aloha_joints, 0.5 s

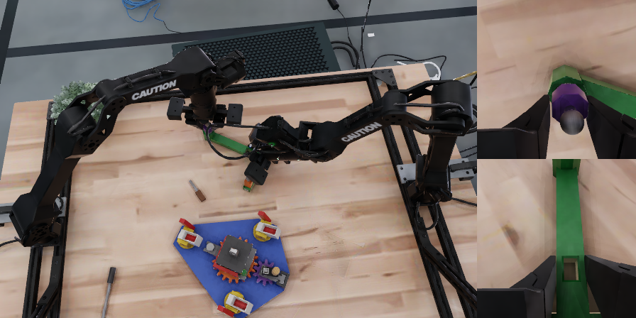R joints -17 109 47 17 10 10, 164 -51 21, 38 60 -71, 85 -53 1, 22. L joints 31 136 120 -73 1 -47, 227 53 55, -1 1 -100, -22 -97 -1, 24. Camera -247 8 884, 41 -3 -91, -10 -99 -2
[0.543, 2.376, 2.102, -1.282, 0.013, -0.819, 0.30, -0.289, 1.897, 0.812, 0.291, 0.178, 0.179, 0.27]

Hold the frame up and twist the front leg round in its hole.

[0.535, 2.366, 2.081, -1.258, -0.004, 0.261, 0.16, -0.288, 1.899, 0.805, 0.301, 0.175, 0.178, 0.14]
